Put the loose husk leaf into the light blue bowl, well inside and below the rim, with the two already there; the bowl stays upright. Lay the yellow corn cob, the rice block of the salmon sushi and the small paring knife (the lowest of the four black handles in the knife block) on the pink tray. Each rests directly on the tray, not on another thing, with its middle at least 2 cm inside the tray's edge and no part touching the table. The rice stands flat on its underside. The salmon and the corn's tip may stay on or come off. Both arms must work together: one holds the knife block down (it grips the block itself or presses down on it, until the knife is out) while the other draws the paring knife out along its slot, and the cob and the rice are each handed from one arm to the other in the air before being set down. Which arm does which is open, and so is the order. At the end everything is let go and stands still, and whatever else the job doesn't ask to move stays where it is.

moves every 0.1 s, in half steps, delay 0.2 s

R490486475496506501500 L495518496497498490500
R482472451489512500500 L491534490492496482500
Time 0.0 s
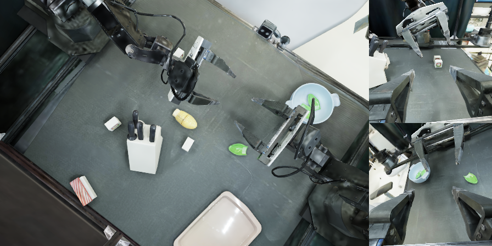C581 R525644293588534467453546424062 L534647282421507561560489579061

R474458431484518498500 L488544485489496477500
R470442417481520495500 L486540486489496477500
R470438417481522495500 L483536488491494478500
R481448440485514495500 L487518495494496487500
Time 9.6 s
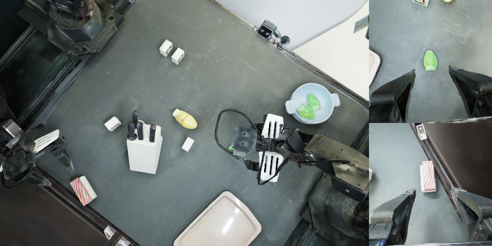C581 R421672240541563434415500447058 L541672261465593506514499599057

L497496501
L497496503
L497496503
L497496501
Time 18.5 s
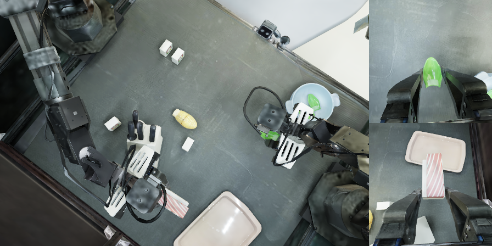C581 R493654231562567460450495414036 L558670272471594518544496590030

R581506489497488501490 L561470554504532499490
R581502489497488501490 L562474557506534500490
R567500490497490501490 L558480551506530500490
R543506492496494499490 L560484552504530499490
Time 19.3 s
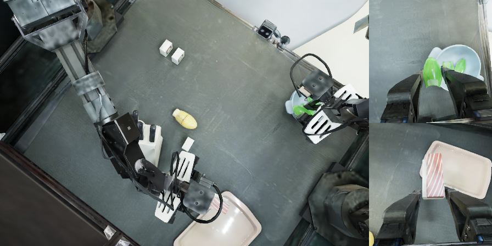C581 R513662230565569468460495408036 L580666288481594529573493568030

R498488493 L538498537503518499490
R498488493 L531496532503516499490
R500488494 L525496526503512499490
R498488493 L516502521502508501490
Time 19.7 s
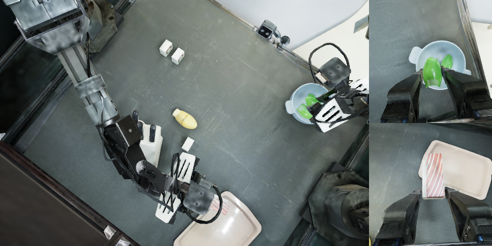C581 R513663230565569468460495408036 L586666292484594531579493561030

R498488493 L511508517502506501490
R498486493 L507510515
R498486493 L507512511
R498488493 L508516507502504501490
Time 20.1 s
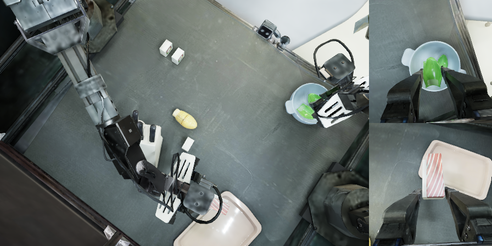C581 R513663230565569468460495408036 L587667294485593533580492559030

R499488496 L509518505
R501490496 L508514503
R503490499 L508508503
R501490498 L508504503
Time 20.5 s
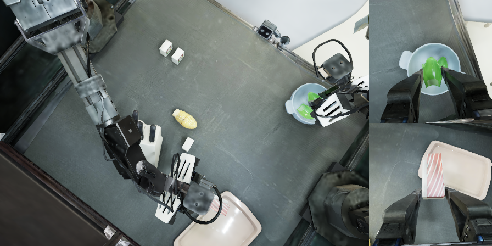C581 R513663230565568467460494409036 L588669295485593534581492559030

R501490498 L506504500
R501490498 L506504502
R501490498 L506504500
R501490498 L506502502
R500490500 L506502502
R500494500 L506502502
R500492500 L506502502
R500492500 L506502502
R500492500 L506504500
R500492500 L504502501
R500492500 L503504499
R500492500
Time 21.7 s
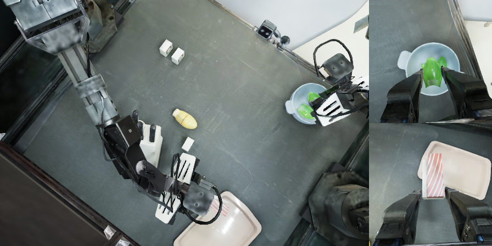C581 R513662230565568467459494409036 L588670295485593534581492558030

R500492500
R502494501
hold
hold
hold
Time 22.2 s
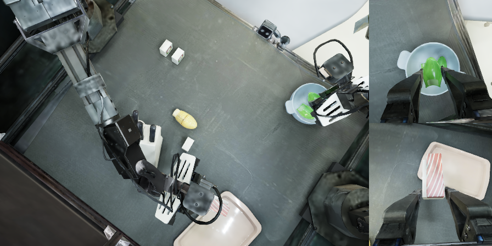C581 R513662230565568466459494409036 L588670295485593534581492558030

L503524499
L507548498
L507558498
L507558498
L504548499
L503538499
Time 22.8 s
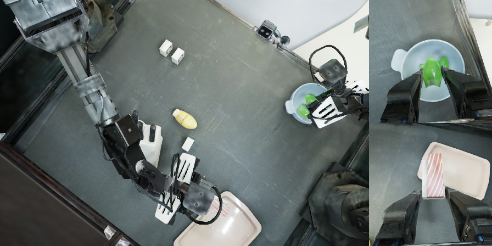C581 R513662230565568466459494409036 L590679294485593533581492558030

L500520500
L500510500
L501504498500502500514
L500500500500502500513
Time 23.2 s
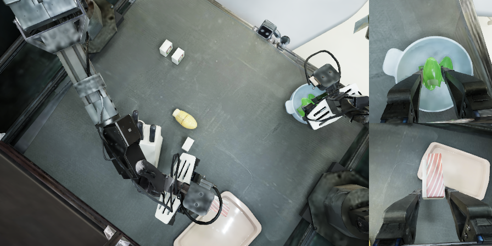C581 R513662230565568466459494409036 L590684295485593534581492558030

L500500500500500500509
hold
hold
hold
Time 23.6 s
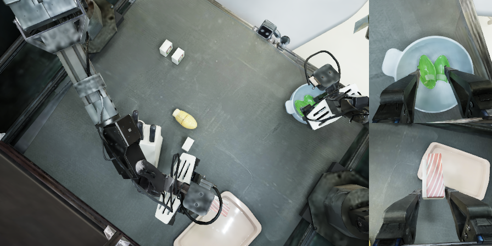C581 R513662230565568466459494409036 L590684294485593534581492558041

L496466499
L494430500
L488400498504498501500
L482390491505496504500
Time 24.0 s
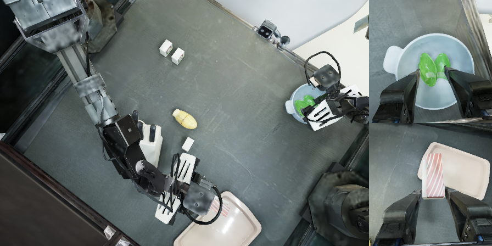C581 R513661230565568466459494409036 L590678293486594532582493557041

L463416472507490509500
L449444454510488512500
L439464444510486514500
L457480455505490510500
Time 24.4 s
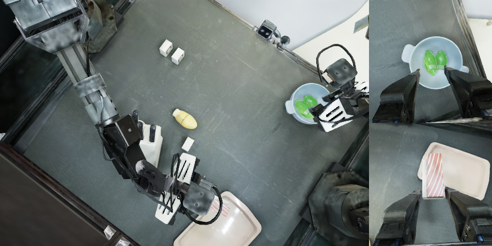C581 R513661230565568466460494409036 L586666289481592534580494560041

L459484453505490510506
L453484447506490513506
L442482437508486513500
L457486455505488510500
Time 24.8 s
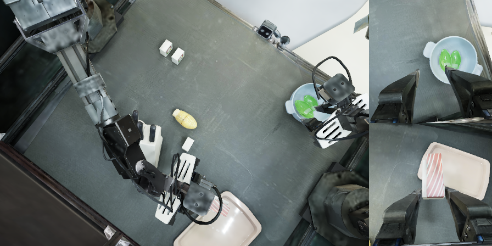C581 R513661230565568466460494409036 L579664281474589536577497564047

L459486453505488510500
L457484448507488511500
L444482437508484513500
L458488453505486508500
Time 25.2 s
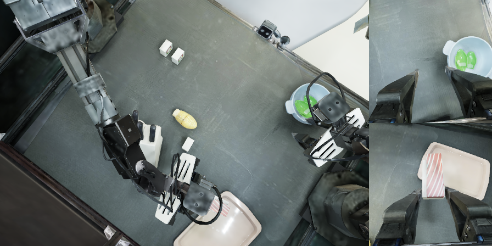C581 R513661230565568466460494409036 L570661270464586537572500570047

L459486455507488509505
L456486450507488511505
L445482435508484513500
L459486453507486509500
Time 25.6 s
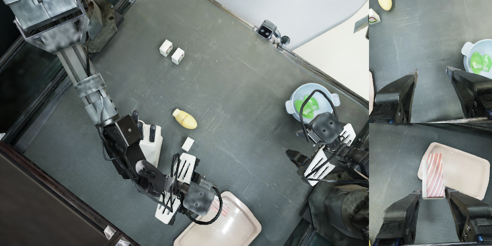C581 R513661230565568466460494409036 L562659261456582537567503574051

L459486453508486507500
L456484450507488509500
L445482435509482512500
L459486453509484510500
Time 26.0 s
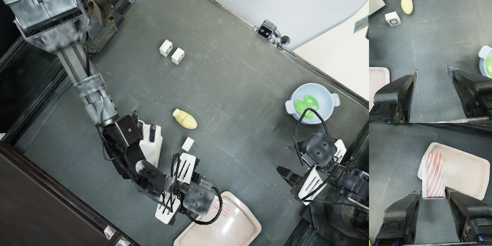C581 R513661230565568466460494409036 L556657254450578537564505577051

L461486454509484510505
L456486450509486510505
L445482435510482512500
L458488451508484507500
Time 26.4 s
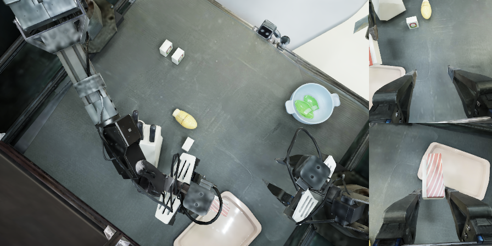C581 R513661230565568466460494409036 L547654243441573535557506582056

L457482455509486510500
L449478452509488512500
L438472435510482514500
L454476451509484510500
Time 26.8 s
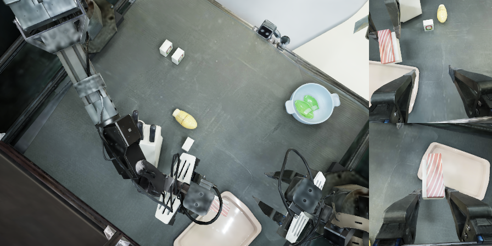C581 R513661230565568466460494409036 L541653234435568533551507586056

L457480459509488510500
L459480462507490511500
L458482457507488509500
L462482463507490509500
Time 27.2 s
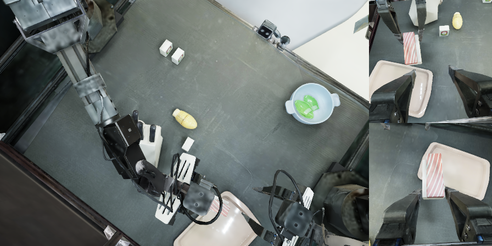C581 R513661230565568466460494409036 L535652228430564531546506589056

L472484473505492508500
L478494484504494506500
L483500489502496505500
L484504492
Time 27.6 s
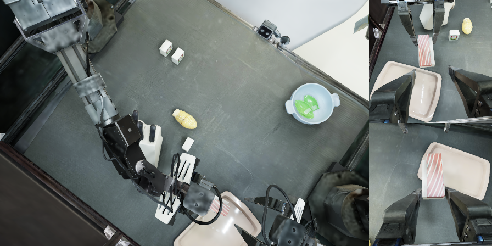C581 R513661230565568466460494409036 L531651224427562530542505591056

L488508493
L489512496
L491514497
L492510497
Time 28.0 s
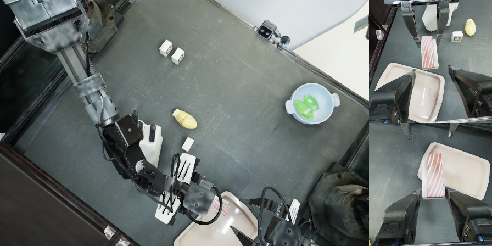C581 R513661230565568466460494409036 L529653223426560529541506591056

L496506499
hold
hold
hold
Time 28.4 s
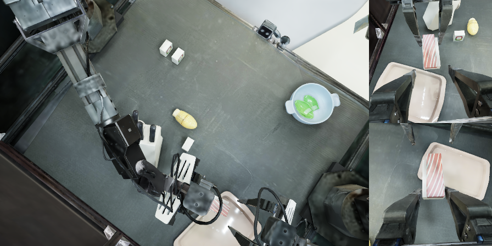C581 R513661230565568466460494409036 L528654223426560529540506591056

hold
hold
hold
hold
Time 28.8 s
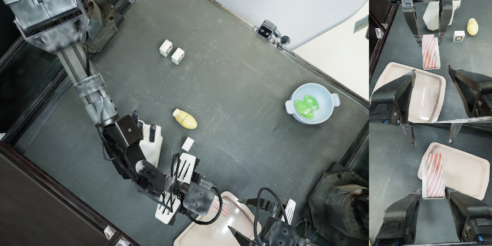C581 R513661230565568466460494409036 L528654223426560529540506591056

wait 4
L483506507
L468512512498502499500
L467512516
L467506516497502501500
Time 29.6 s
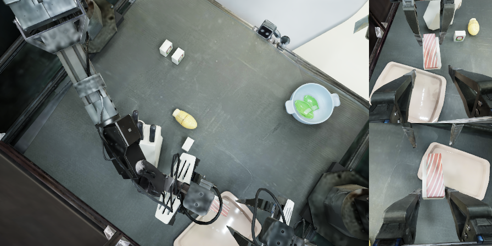C581 R513661230565568466460494409036 L526657223426561529540505591056

L470504513
L473502511
L477500511
L480498508
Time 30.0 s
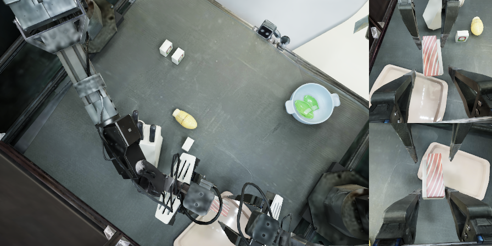C581 R513661230565568466460494409036 L522660224427562528540506591056

L482496508
L481498510
L481500510
L481496510
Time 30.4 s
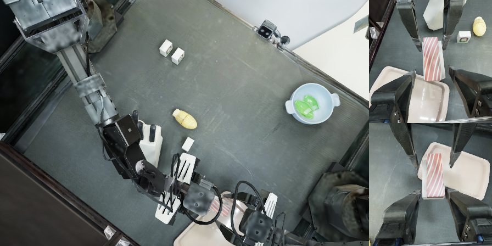C581 R513661230565568466460494409036 L520661225427562528540506592056

L487494508
L491490507
L491488507
L491488507
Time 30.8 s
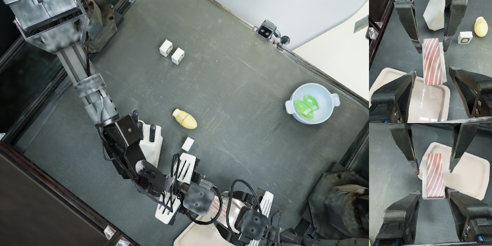C581 R513661230565568466460494409036 L519662225427562528540505592056

L493488508
L493490508
L494490506
L493490508
L493490508
L493490508
L494490506
L494490506
L496492505
L496492505
L496492505
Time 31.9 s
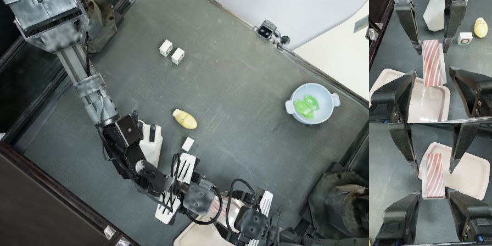C581 R513661230565568466460494409036 L519662226427562528540506591056

L496492505
L495492502
L494492504
L497494503
L497494503
L497494503
L497494503
L497494503
L497494501
L497494501
L500500500
L505506498
L504508499
L507510498
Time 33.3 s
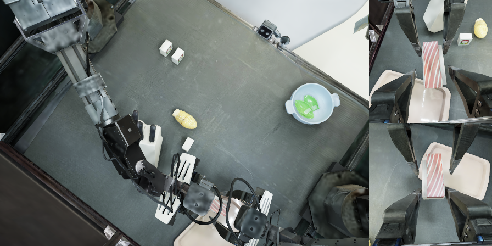C581 R513661230565568466460494409036 L518661226426561528541507591056

L507508498501500498468
L507506498499500497468
L507506498499500497481
L505506498499500497489
